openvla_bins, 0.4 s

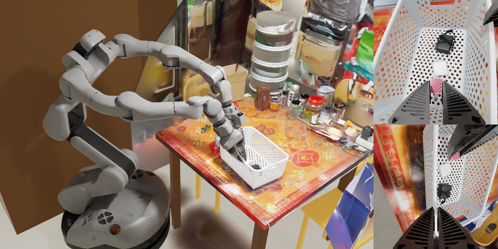R 259 161 1718, 49 72 49, 78 -62 13, 8. L 269 117 1883, 32 88 36, -77 46 -44, 28. Camera 1236, 0 -83 -56

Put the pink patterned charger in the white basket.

128 128 128 128 128 128 0 126 141 137 128 128 128 0
